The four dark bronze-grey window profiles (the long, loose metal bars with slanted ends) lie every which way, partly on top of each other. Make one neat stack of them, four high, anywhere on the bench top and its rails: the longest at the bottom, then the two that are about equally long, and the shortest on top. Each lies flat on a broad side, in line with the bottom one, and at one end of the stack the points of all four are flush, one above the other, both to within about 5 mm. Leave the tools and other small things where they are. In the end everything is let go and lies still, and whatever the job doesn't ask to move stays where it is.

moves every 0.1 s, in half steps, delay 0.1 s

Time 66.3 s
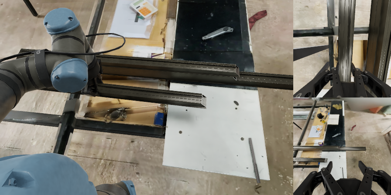C562 R588578320506586551599500488087 L446659355500600500516500599041

L479494672
L485504647
L490508612
L494508570
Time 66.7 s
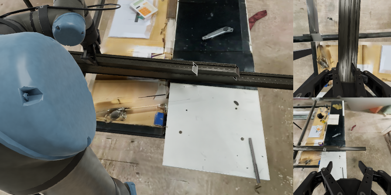C562 R588578320506586551599500488087 L443659384500600500516500599041

L499504530
L501502506
hold
hold
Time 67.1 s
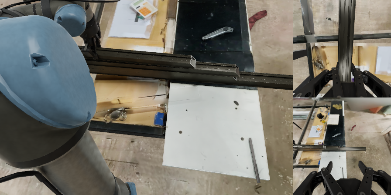C562 R588578320506586551599500488087 L442659387500600500516500599041

hold
hold
L501498502500496500490
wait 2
L502512499
L501524497
